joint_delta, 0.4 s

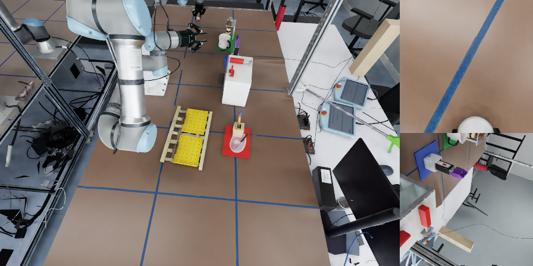R joints 8 -79 133 -34 47 -93, 375 -105 424, 77 60 -23, -8 45 89, 33. L joints -64 -66 -83 -131 -122 216, 261 919 26, -11 23 -97, 89 46 0, 43. Camera 422 -1125 1014, -3 57 -82, 100 8 1

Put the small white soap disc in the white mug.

R500500500500500500501 L398524393524400656460
